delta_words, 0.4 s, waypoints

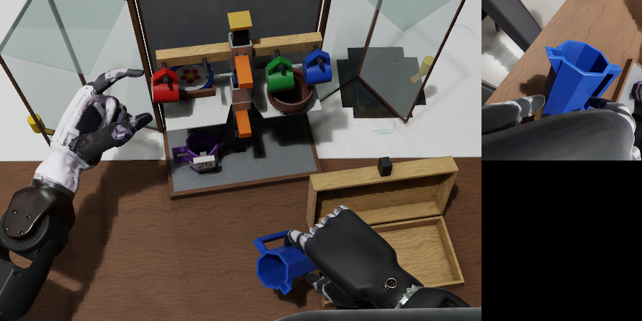R 78 744 238, -51 85 8, -55 -40 73, 47, tips -26 86 165, -28 153 171, -36 102 114, -47 103 106, -63 105 95. L -128 630 420, 92 -36 16, -21 -11 97, 55, tips 15 98 155, 12 171 153, 27 113 100, 43 111 100, 65 111 101. Camera 858, 0 89 46, 100 0 0

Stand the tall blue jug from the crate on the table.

R left 26 up 6 away 3 tipnear 10 ccw 6 tipleft 15 close 16t500499500 L right 0 tipaway 0 open 3t500500500i500500500m500500500
